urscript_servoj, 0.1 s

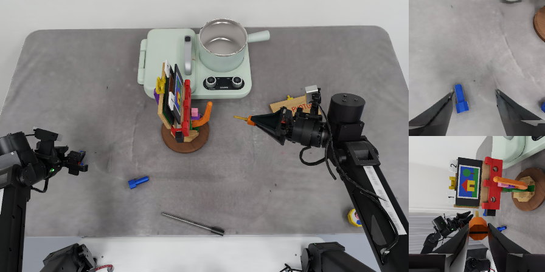R joints 1 67 54 -18 -62 50, 305 -140 260, 38 88 -29, 5 -33 -94, 22. L joints 21 63 44 -36 25 30, 287 337 123, 61 -19 -77, -28 -96 2, 46. Camera -12 -12 873, 42 -1 -91, -1 -100 0
servoj([0.0212, 1.1764, 0.9481, -0.3153, -1.0881, 0.8710]) # right
rq_move(194) # right
servoj([0.3716, 1.1012, 0.7628, -0.6301, 0.4418, 0.5265]) # left
rq_move(127) # left

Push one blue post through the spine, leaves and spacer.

rq_move(255) # right
servoj([0.4430, 1.0238, 0.5739, -0.4936, 0.3784, 0.4569]) # left
rq_move(125) # left
